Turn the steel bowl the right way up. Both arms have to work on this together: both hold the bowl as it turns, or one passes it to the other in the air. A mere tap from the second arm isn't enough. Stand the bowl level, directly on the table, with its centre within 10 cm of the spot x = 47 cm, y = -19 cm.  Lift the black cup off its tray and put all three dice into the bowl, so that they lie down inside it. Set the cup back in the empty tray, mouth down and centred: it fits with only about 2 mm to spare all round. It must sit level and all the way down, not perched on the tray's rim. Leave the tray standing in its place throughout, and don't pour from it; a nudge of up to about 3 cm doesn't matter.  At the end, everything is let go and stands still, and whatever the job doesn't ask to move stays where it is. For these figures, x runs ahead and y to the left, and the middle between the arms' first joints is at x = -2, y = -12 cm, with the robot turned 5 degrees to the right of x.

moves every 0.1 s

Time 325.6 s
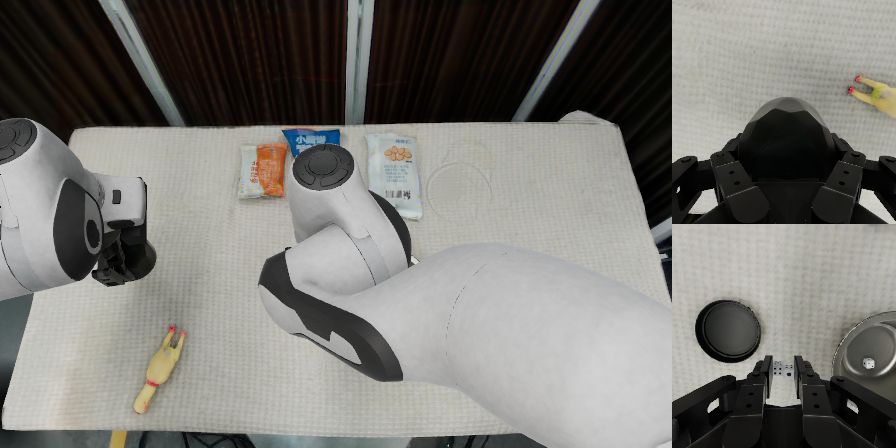C567 R495703316500600496600500506019e543571236 L411692318500600499515499401067e433559227

R543501498
R536499499
R540498500
R541498500
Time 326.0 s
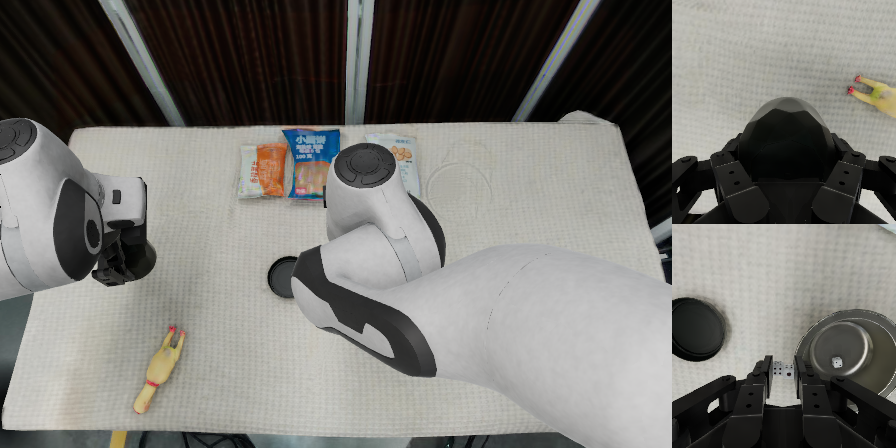C567 R506703316500600496600500507019e547570234 L411692318500600499515499401067e433559227

R546499500
R538499500
R536508499
R531515499
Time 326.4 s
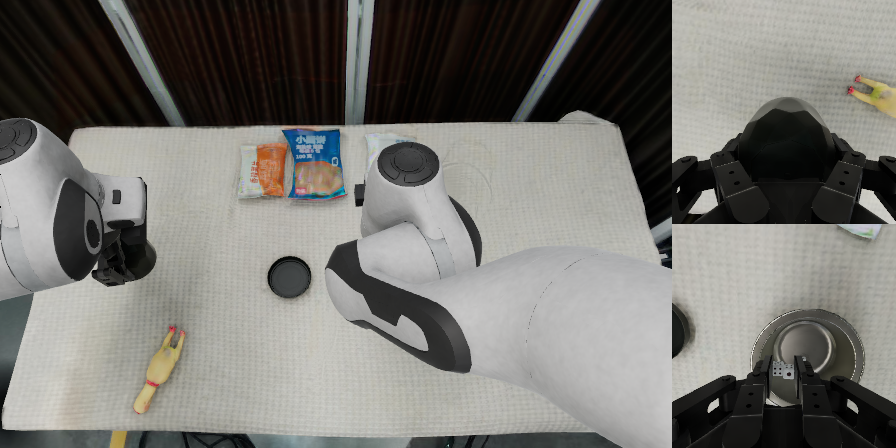C567 R518704316500600496600500507019e551568233 L411692318500600499515499401067e433559227

R526518499
R518523499
R510525501
R503526502
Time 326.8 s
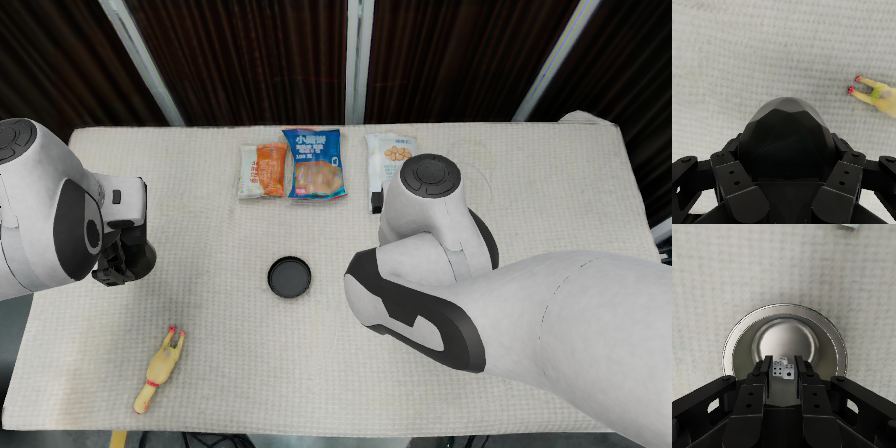C567 R523708315500600496600501506019e552569234 L411692318500600499515499401067e433559227

R501525503
R501523504
R501521505
R502519506
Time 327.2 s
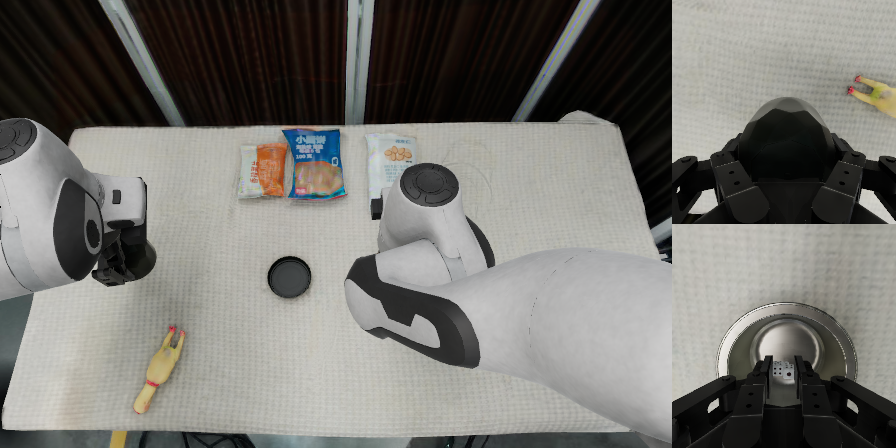C567 R523713315499600496600502506019e552571237 L411692318500600499515499401067e433559227

R502518506
R502516506
R502515506
R502515507
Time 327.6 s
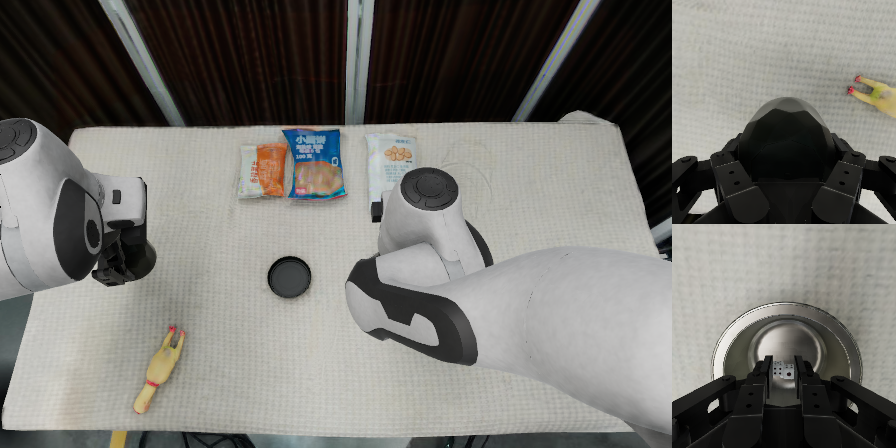C567 R523715314498600496600502505019e552572238 L411692318500600499515499401067e433559227

R502513507
R502512507
R502510507
R502509507502499498490
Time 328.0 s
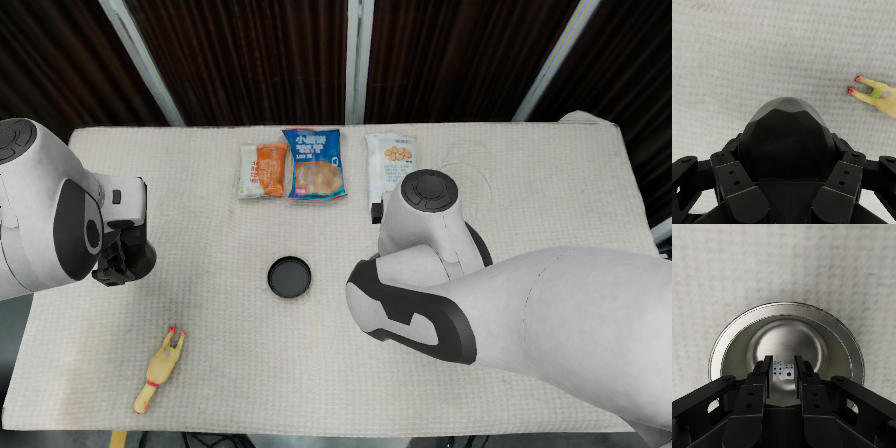C567 R523716314498600495600502505019e552572239 L411692318500600499515499401067e433559227

R501509507502499498490
R501509507502499498490
R501508507
R500507506
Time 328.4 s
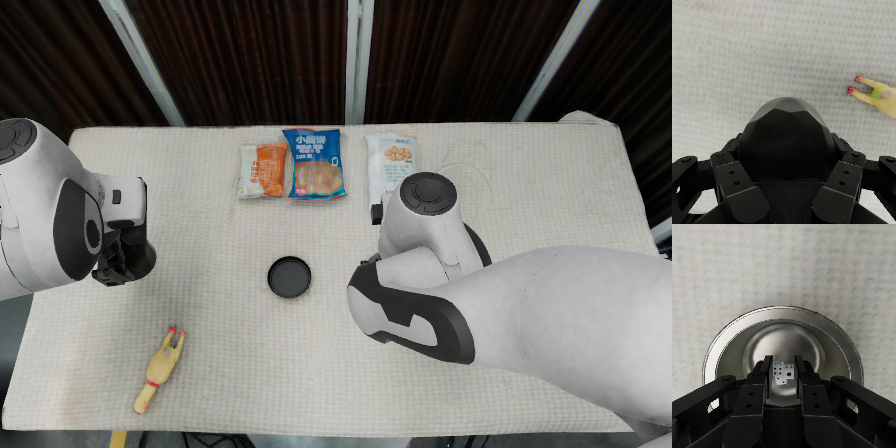C567 R524718315499600497600501507019e552573240 L411692318500600499515499401067e433559227

R499504505
R499501503
R499499502
R500498500
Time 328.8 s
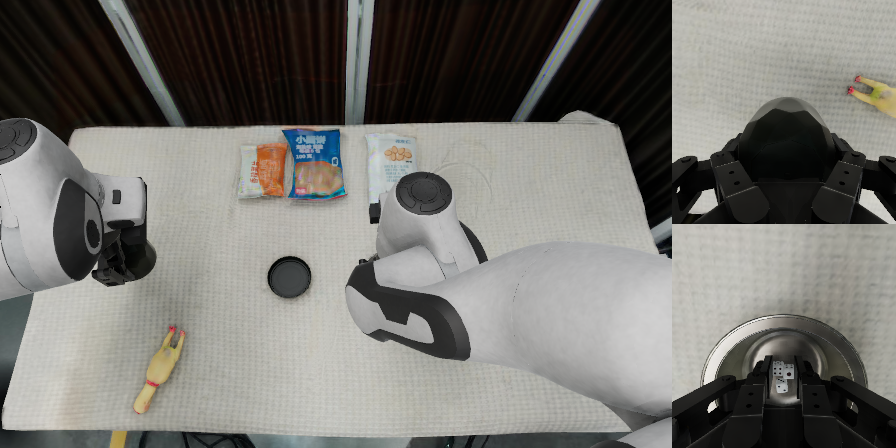C567 R523719316500600497600501506019e551574241 L411692318500600499515499401067e433559227

R501498499
R501498499
R501498498
R501498498
R501498498
R501498498
R501498498
R501498498
R501498498
R501498498
R501498498
R501498498
R501498498
R501498498500500500514
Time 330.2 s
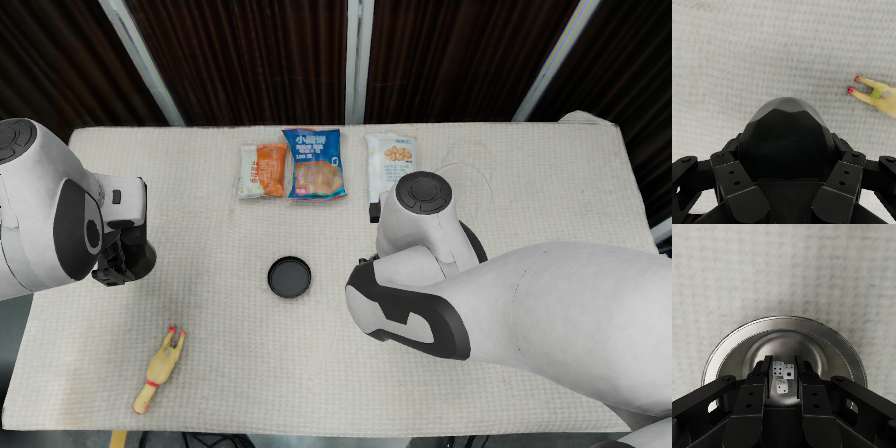C567 R523719317500600497600501506019e551574241 L411692318500600499515499401067e433559227

R501498498500500500514
R501499498500500500514
R501499498500500500507
R501500498
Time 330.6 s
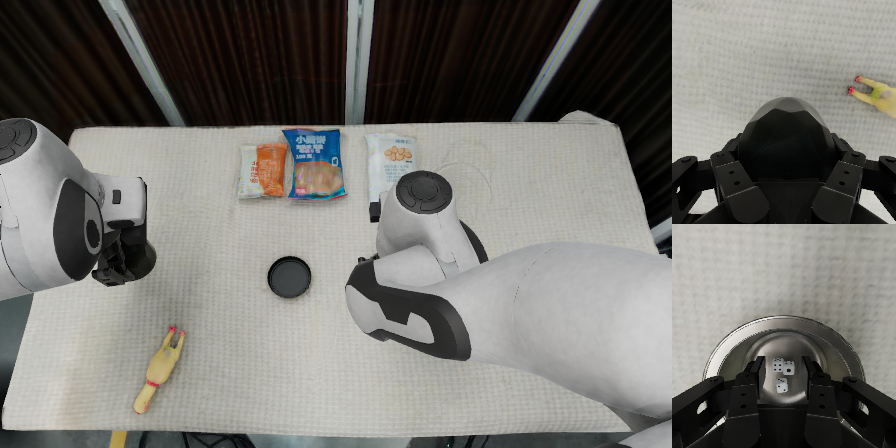C567 R523718317500600497600500506033e551574241 L411692318500600499515499401067e433559227

hold
hold
hold
hold
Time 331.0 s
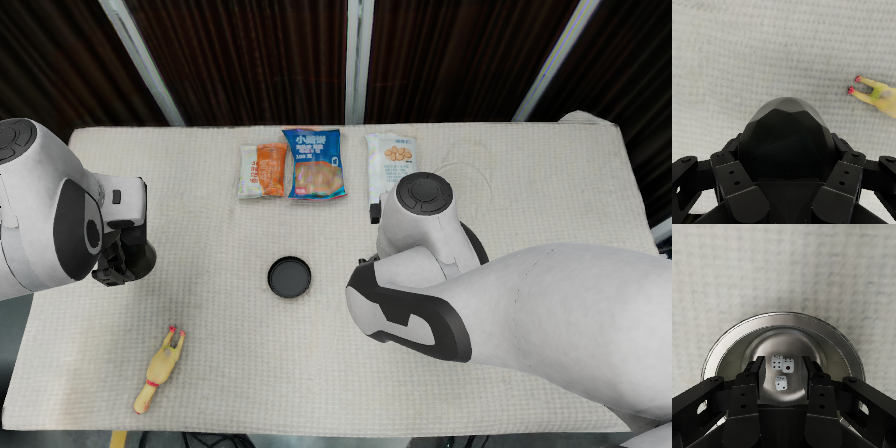C567 R524718316500600497600500506033e551573240 L411692318500600499515499401067e433559227

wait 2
R499496501
R499492501
R499480500
R499469499
R500458498
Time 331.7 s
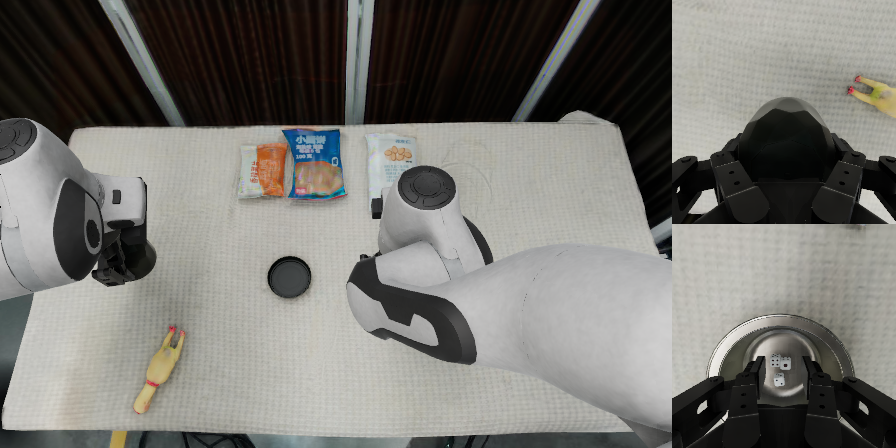C567 R524713317501600498600500506033e552571237 L411692318500600499515499401067e433559227

R500451497
R500452495
R509457492 L502500500
R518462489499500503500 L505501500
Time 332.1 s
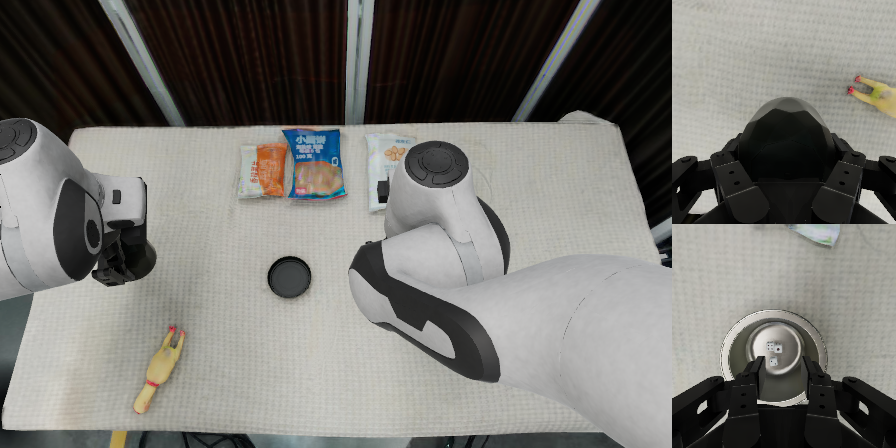C567 R527699317503600499600498505033e553565229 L411692318500600499515499401067e433559227

R525466488498500503500 L508501500501500501490
R532472487498499503500 L515503500
R535476487498499504500 L522505500501499503490
R533481487499499504500 L525505499501500503490
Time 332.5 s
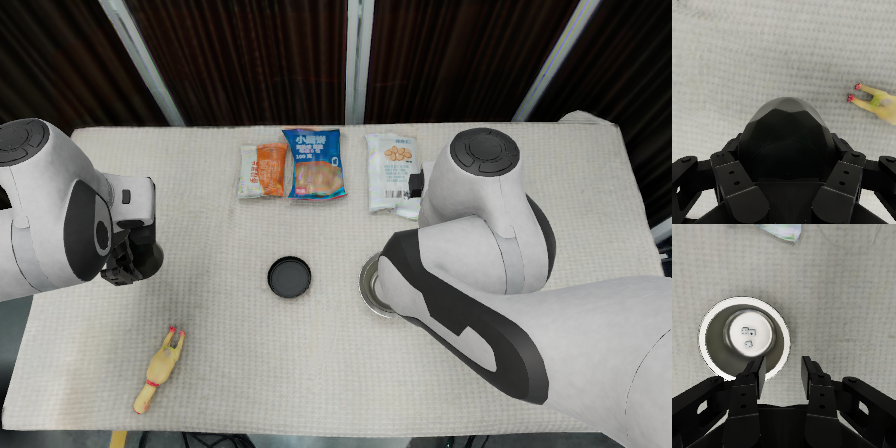C567 R538691314503600498600497505033e556561220 L415692319500600500515500401067e434559227

R529485488499499504500 L534507499502500504490
R524487490499499504500 L540508499502500505490
R517489491499499504500 L540508499502500505490
R510492494500499504500 L543509499502500506490
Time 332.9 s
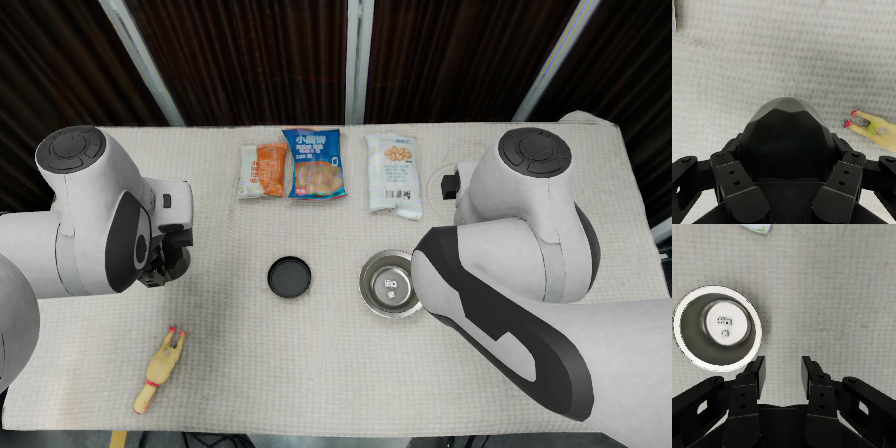C567 R548687312503600498600497505033e557559215 L426694319496600501516501401067e437559228

R505494496500499504500 L543509499502501506490
R502495497500499504500 L544510499502500506490
R499496498499499504500 L532508499502500505490
R497497499499499504500 L532508500502500505490
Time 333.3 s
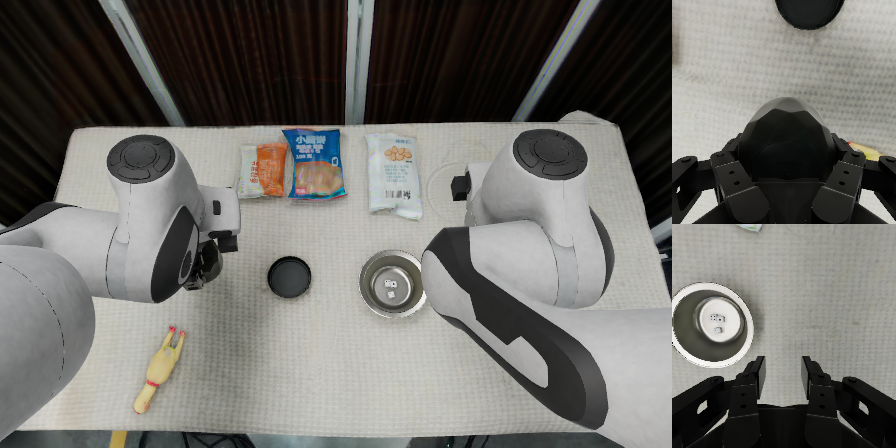C567 R550686311503600498600497505033e557559213 L439697318492600502515503401067e440559228

R495498499499499504500 L534508501503500505490
R494498500500499504500 L540508501503501506490
R494498500500499504500 L531506501503501505490
R494498500500499504500 L534507502502501505490
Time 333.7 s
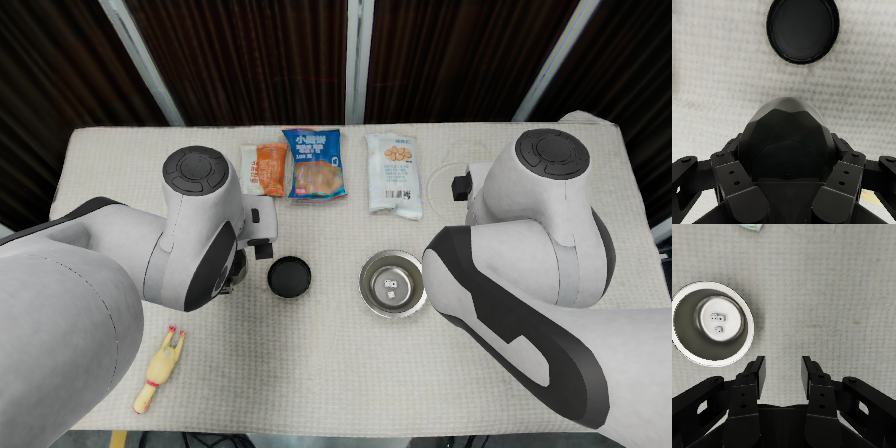C567 R550686311502600498600498505033e557559213 L450699318488599503515505401067e445560230

R495498500500499503500 L535507504503500505490
R496499500 L539507506503500506490
R498499500 L542509507503500506490
L539511508503501506490
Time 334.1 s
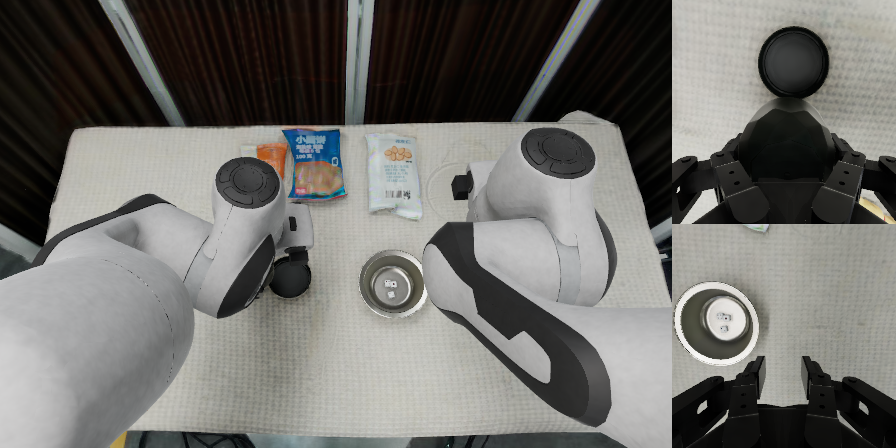C567 R549686311500600498600500506033e557558213 L462702317485599504515507401067e450561231

L533511508503501506490
L521508509502500505490
L515508509502500504490
L511508509502500503490
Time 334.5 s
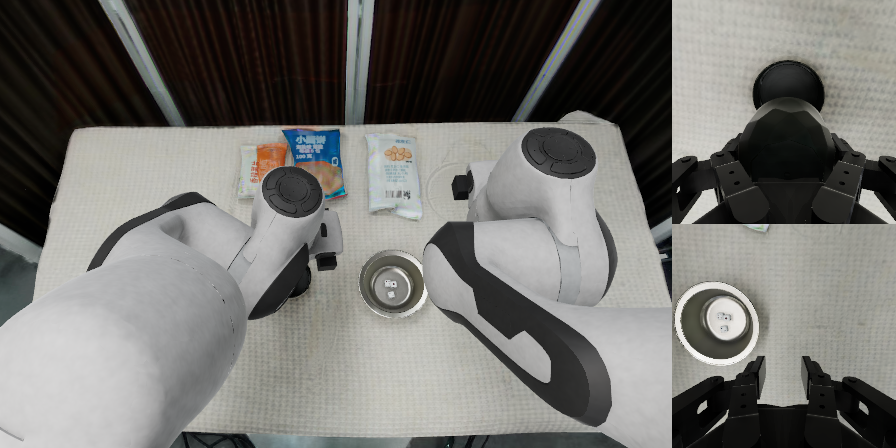C567 R549686311500600498600500506033e557558213 L469706317482598505514507401067e456564233

L510508508502500502490
L510507507
L510507507
L510506507
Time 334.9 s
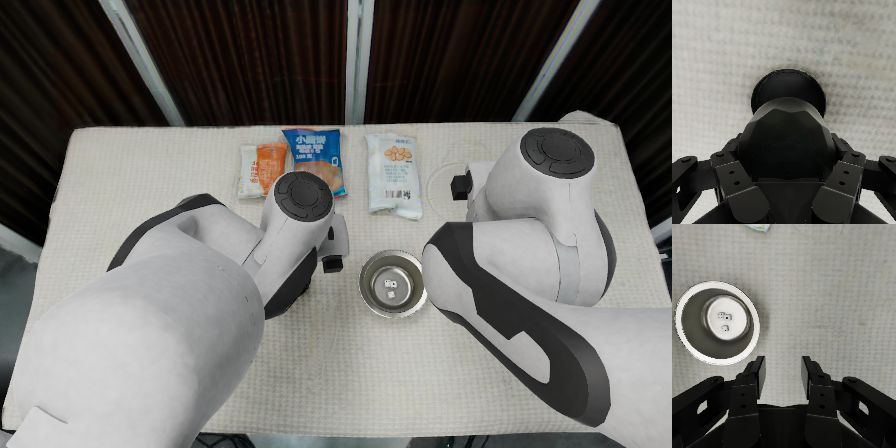C567 R549686311500600498600500506033e557558213 L471708317481598505514508401067e458565235

L510506506
L508505506
L508504506
L507503506
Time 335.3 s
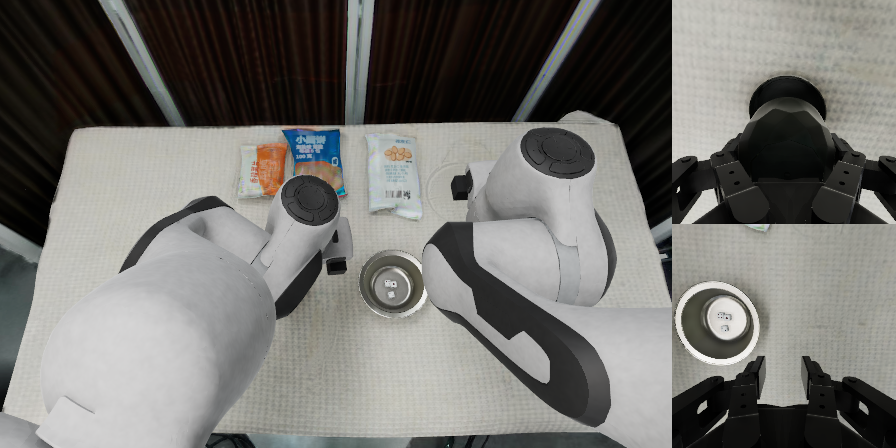C567 R549686311500600498600500506033e557558213 L472710317480598505513508401067e460566236

L507501506
L506500506
L505499506
L505499506
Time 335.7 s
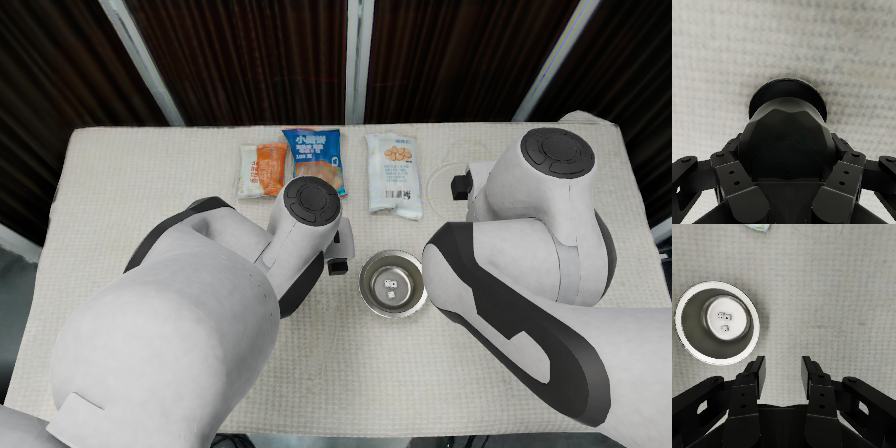C567 R549686311500600498600500506033e557558213 L472711317480598505513508401067e460567236

L505498506
L504499505
L503499503
L502500501
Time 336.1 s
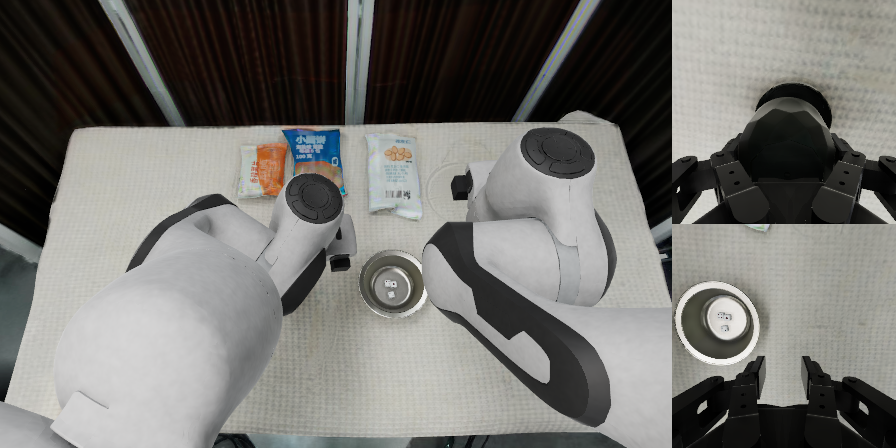C567 R549686311500600498600500506033e557558213 L473710319481598506514509401067e461567237

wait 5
L499500500
L499501500
L498504500
L498506500
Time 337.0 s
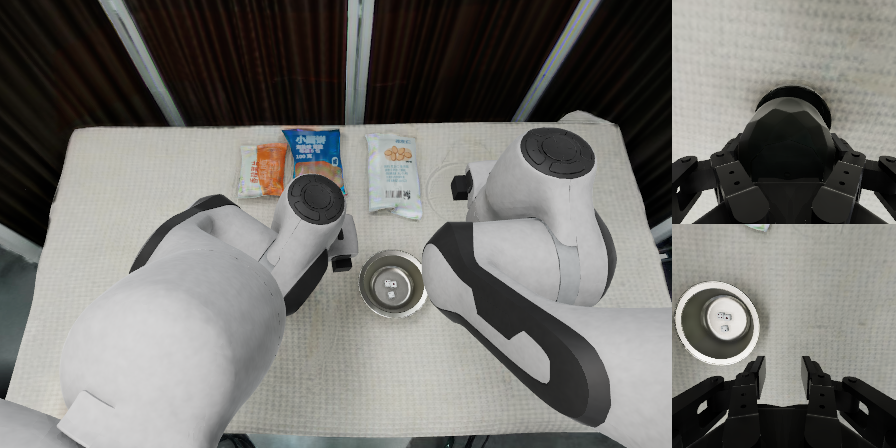C567 R549686311500600498600500506033e557558213 L474711319481598507514509402067e461567237

L498508499
L498509499
L498508499
L499507499
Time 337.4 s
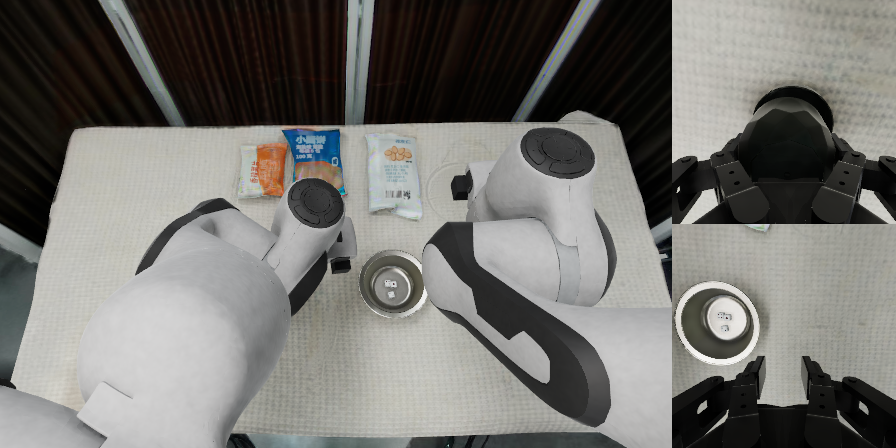C567 R549686311500600498600500506033e557558213 L473713319480598507515510402067e463568238

L500504499
L500502499
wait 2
L502500499
L503501498
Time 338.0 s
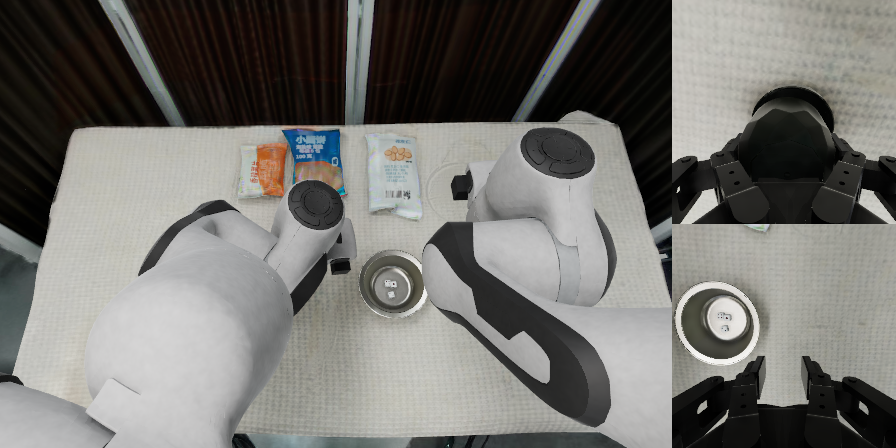C567 R549686311500600498600500506033e557558213 L473714319480598507515510402067e463569238

L506501498
L507501497
L507501498
L506500498
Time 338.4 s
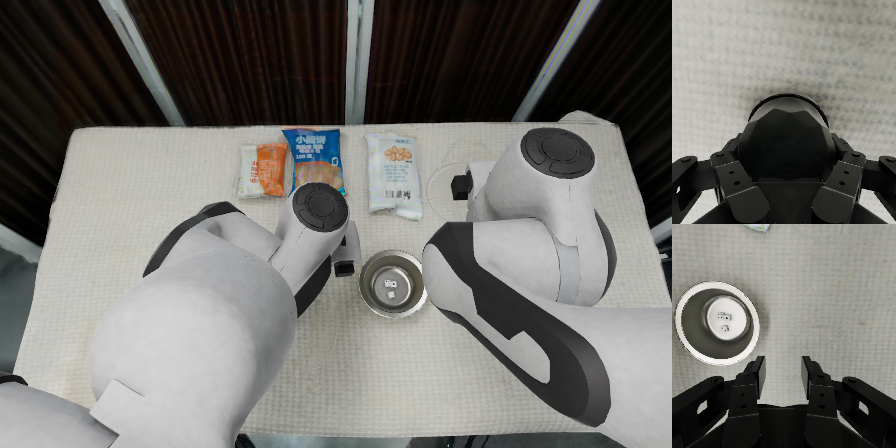C567 R549686311500600498600500506033e557558213 L475714318481598507514509401067e463569238

L504500499
L502500500
hold
L501501500500499499490
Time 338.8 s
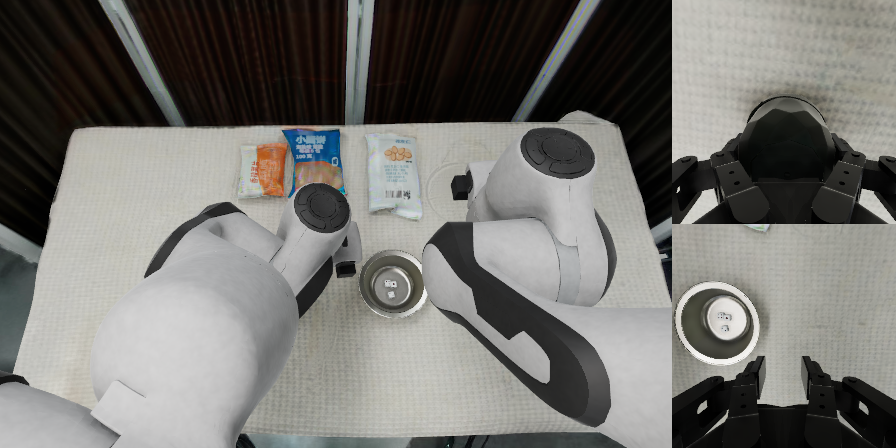C567 R549686311500600498600500506033e557558213 L476714318481598507514509401067e463569238

L500503500499499496490
L499505501498500493490
L496507501496501490490
L493508502496502489490
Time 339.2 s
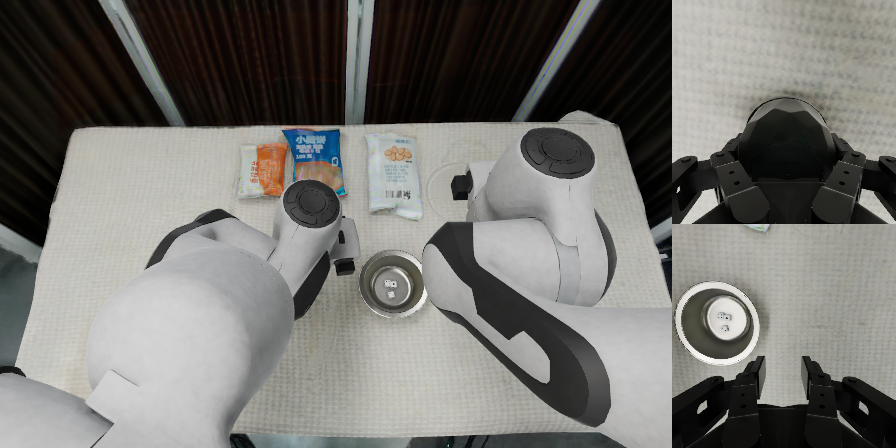C567 R549686311500600498600500506033e557558213 L477716317488599504516506402067e462569240

L491507502496502489490
L492506502497502490490
L494505501498502492490
L496503501498502494490
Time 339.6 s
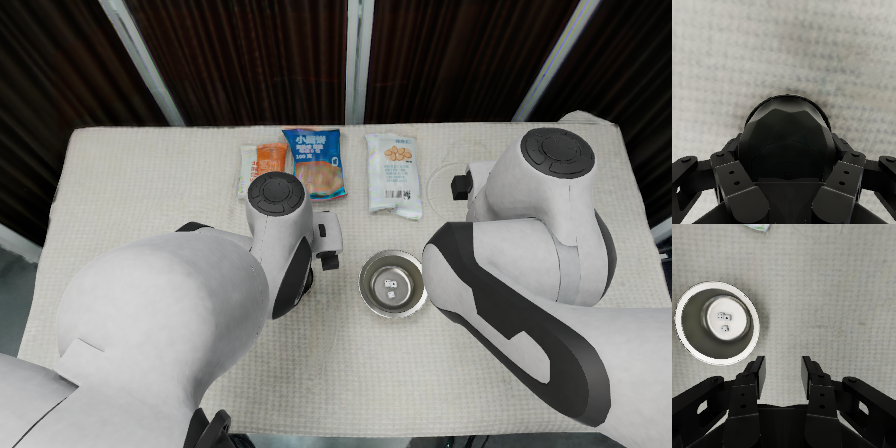C567 R549686311500600498600500506033e557558213 L475717318498600501517501401067e458570243

L497502500499502497490
L497502499
L497501499
L497501499
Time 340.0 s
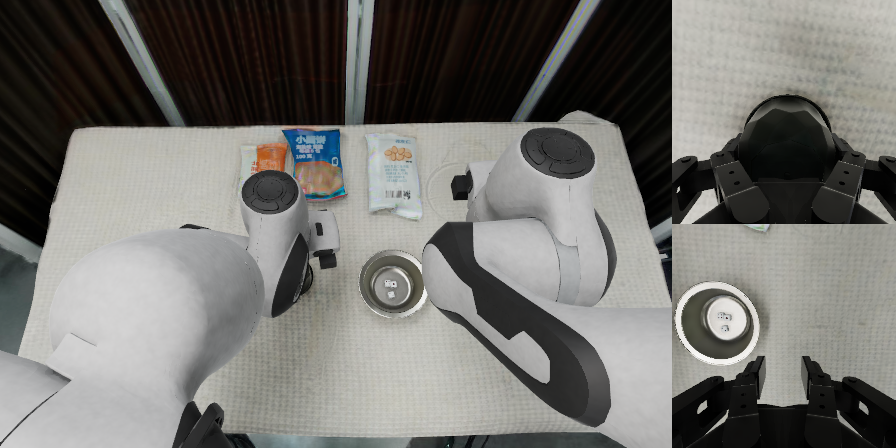C567 R549686311500600498600500506033e557558213 L475717318499600500517500401067e457570244

L497501499
L497501499
L498501499
L498501499
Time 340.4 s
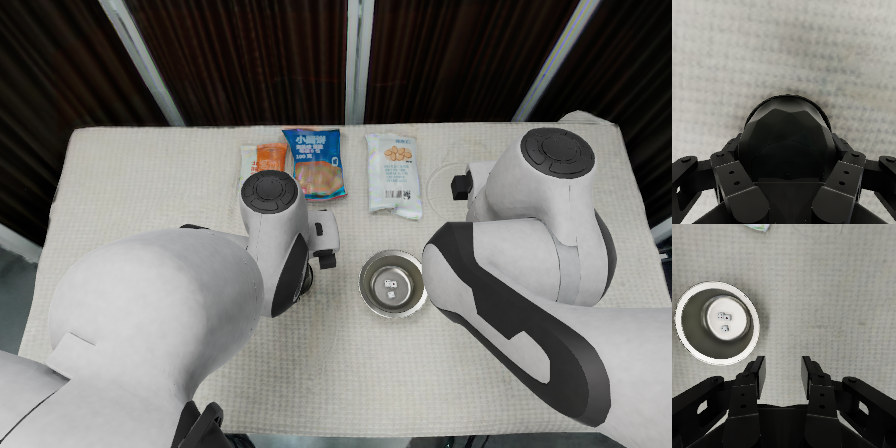C567 R549686311500600498600500506033e557558213 L475717318499600500517500401067e457570244

L498501499500502499518
L498501499500501499518
L498501499500501500518
L498501499500501500509
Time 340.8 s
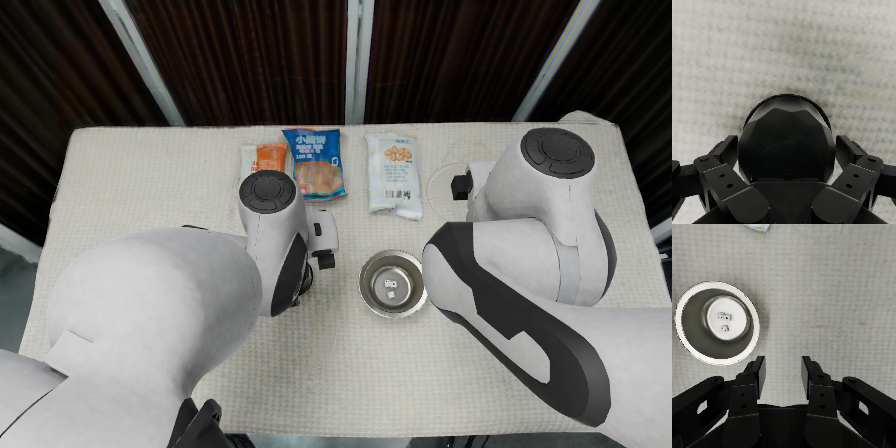C567 R549686311500600498600500506033e557558213 L475718318500600500516500401085e457570244

hold
hold
hold
hold
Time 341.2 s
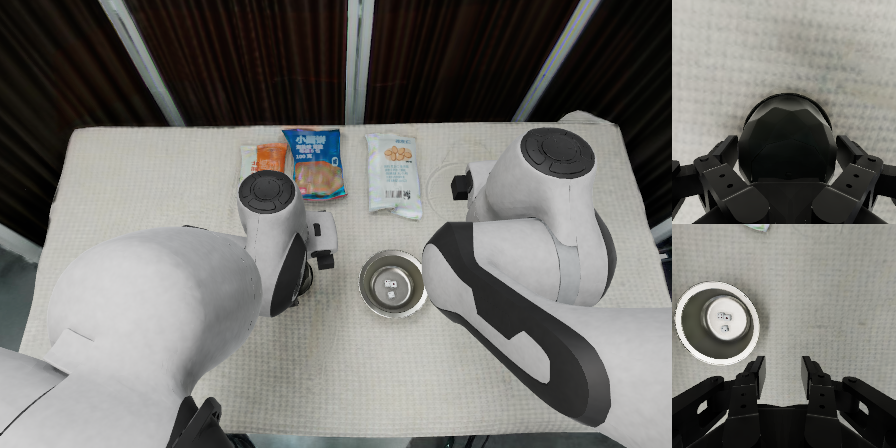C567 R549686311500600498600500506033e557558213 L475718318500600500515500401085e456570244

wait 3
L499497498
L499494498
L499485499
L499477499
L499463499
L499452497
L498444495
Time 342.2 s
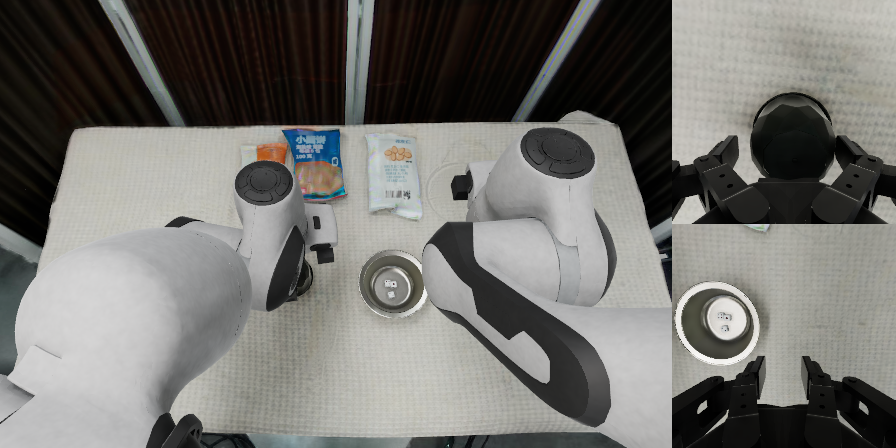C567 R549686311500600498600500506033e557558213 L475711320501600501514501401085e454567241

L498441493
L499446492
L498454490
L498467490
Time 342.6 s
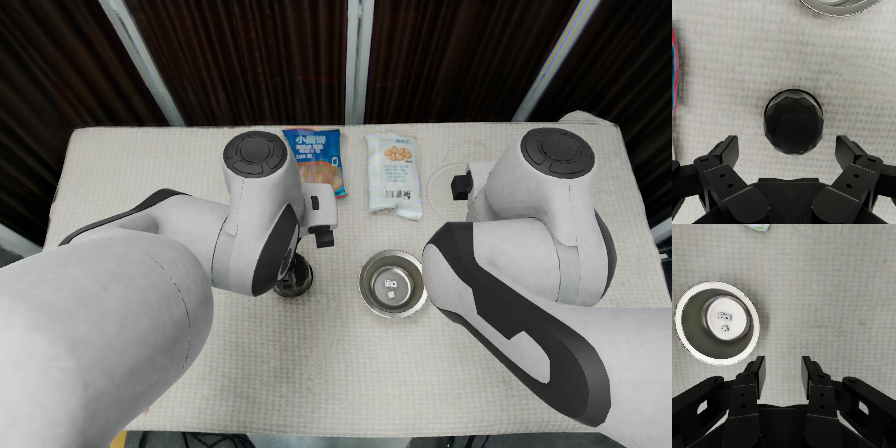C567 R549686311500600498600500506033e557558213 L475697321502600501514501401085e449562233

L497477490
L497486490498499502500
L497492491498499502500
L497494491499498502500
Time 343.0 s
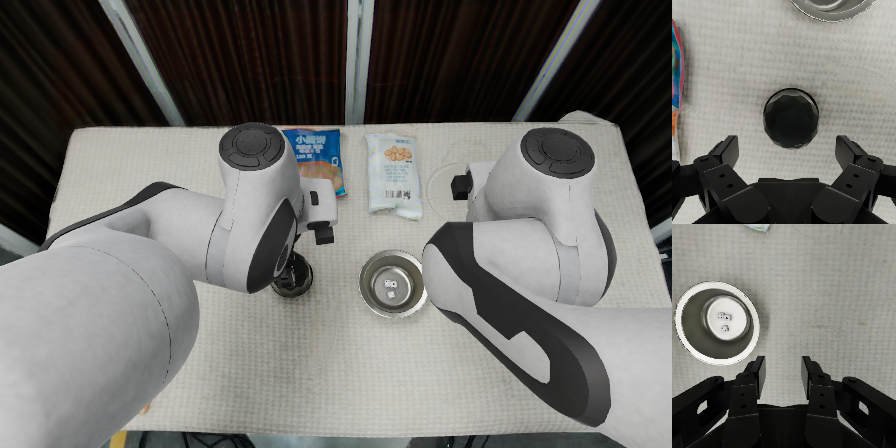C567 R549686311500600498600500506033e557558213 L475694320502600501514500401085e447561230

L497494492
L497493492
L497493493
L498493493
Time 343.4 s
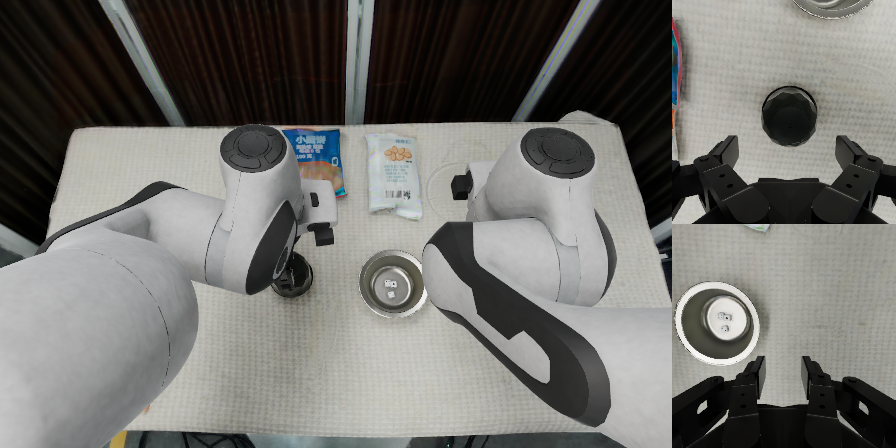C567 R549686311500600498600500506033e557558213 L475694319501600500515500401085e447560230

L499494495
L499496497
L499498499
hold
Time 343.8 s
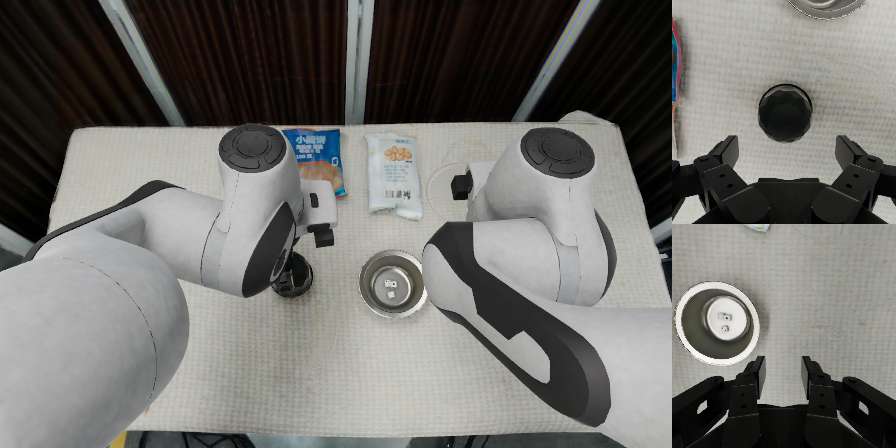C567 R549685311500600498600500506033e557558213 L475692318500600500516500401085e446560228

hold
L500502501
L500502501
L500502501
L500502501
L500501501
L500501502
L500501502
L500501502
L500501501
L500501501
L500501502
L500501502
L500501502
L500501502
L500501502
L500501502
L500501502
L500501502
hold
L501500502
L501500502
L501500502
hold
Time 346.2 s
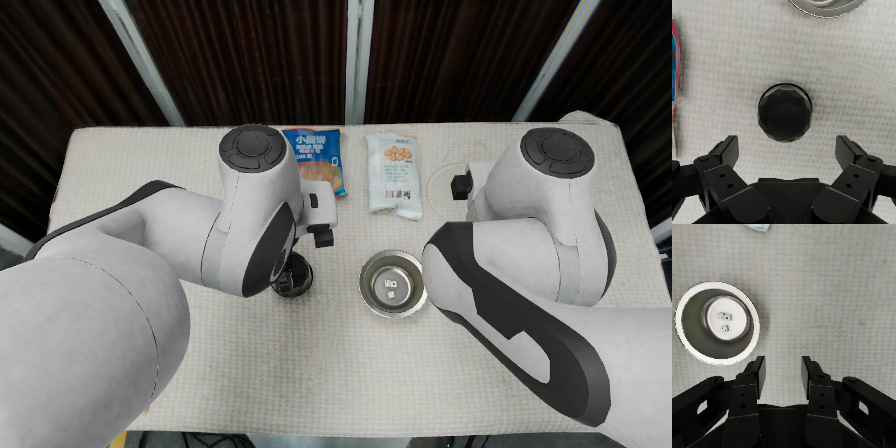C567 R549685311500600498600500506033e557558213 L474693318500600500516500401085e446560228

done
